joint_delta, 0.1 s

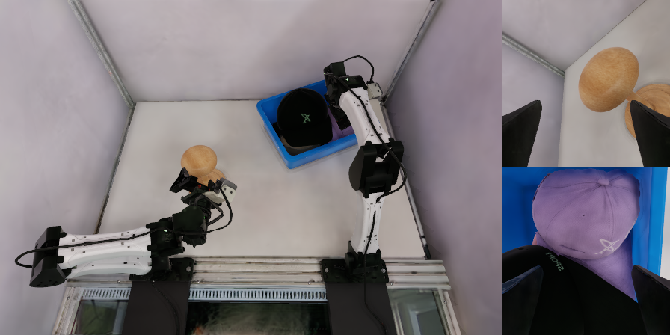R joints 8 123 122 -65 33 74, 503 -298 194, 42 -49 -76, -89 -36 -26, 88. L joints -75 47 26 16 -72 40, 210 169 259, 100 -4 -3, -5 -71 -70, 88. Camera -177 -7 965, 51 3 -86, 1 -100 -3

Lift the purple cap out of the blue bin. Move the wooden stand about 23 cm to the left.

R495519540458529523500 L470574471653473667500
